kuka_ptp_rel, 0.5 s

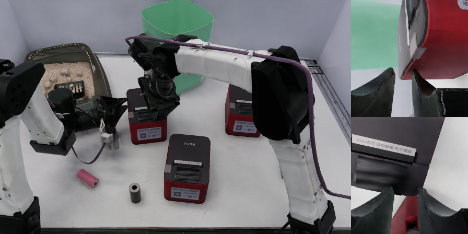R joints 47 121 105 -51 11 23, 340 27 112, 41 15 -90, 37 -93 2, 30. L joints -8 112 29 71 57 90, 383 131 101, 43 -90 -11, -19 3 -98, 19. Camera -243 3 699, 69 -2 -72, -1 -100 2

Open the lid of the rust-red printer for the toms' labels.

R: PTP_REL {A1 0.03, A2 0.08, A3 0.20, A4 -0.06, A5 0.25, A6 -0.03}
R: GRIP(29.7)
L: PTP_REL {A1 1.23, A2 -4.22, A3 5.56, A4 -11.27, A5 0.93, A6 -18.77}
L: GRIP(16.6)
